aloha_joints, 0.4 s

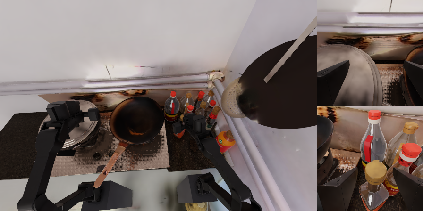R joints 14 58 45 -14 0 0, 336 -227 240, 87 22 -44, 24 -97 0, 56. L joints -1 68 81 -42 -1 0, 357 307 358, 87 0 -49, 0 -100 0, 86. Camera -60 -62 885, 62 -3 -79, -6 -100 -2
[-0.013, 1.189, 1.406, -0.730, -0.013, -0.004, 1.00, 0.242, 1.004, 0.786, -0.242, -0.005, -0.002, 0.65]

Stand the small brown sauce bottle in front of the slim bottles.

[-0.013, 1.189, 1.406, -0.730, -0.013, -0.004, 1.00, 0.238, 1.031, 0.775, -0.201, -0.011, -0.005, 0.67]
